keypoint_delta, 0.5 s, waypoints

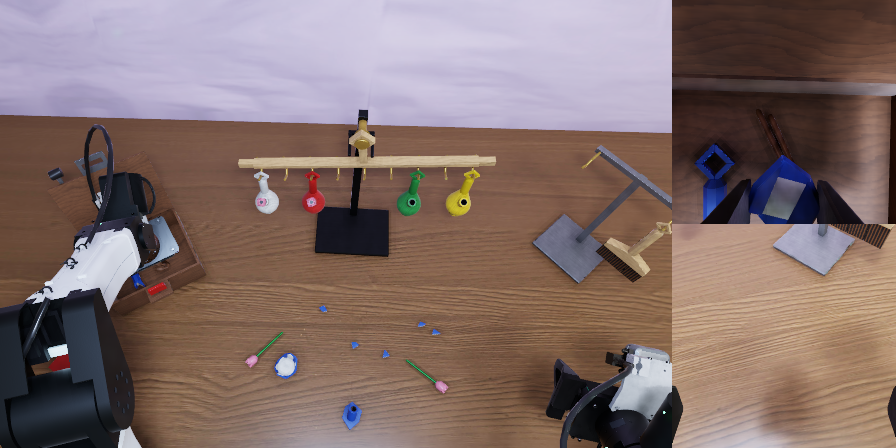R 360 665 131, 16 63 76, 98 0 -21, 96. L -320 797 374, -23 90 37, 86 1 51, 34. Camera 849, 2 88 47, 100 -2 0

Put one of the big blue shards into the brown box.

R500500500500500500500500500 L497510499474500485532501520
